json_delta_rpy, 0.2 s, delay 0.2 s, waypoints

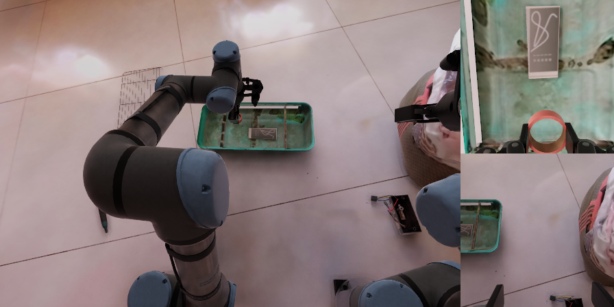R 369 -338 429, 47 1 -88, -2 -100 -2, 88. L 604 96 117, 0 0 -100, -100 5 0, 39. Camera 10 3 962, 46 11 -88, 4 -99 -11

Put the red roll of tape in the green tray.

{"left": {"position": {"x": -2.3, "y": -0.1, "z": -97.0}, "rotation": {"roll": 0.0, "pitch": 0.2, "yaw": -0.1}, "grip": 0.00}}
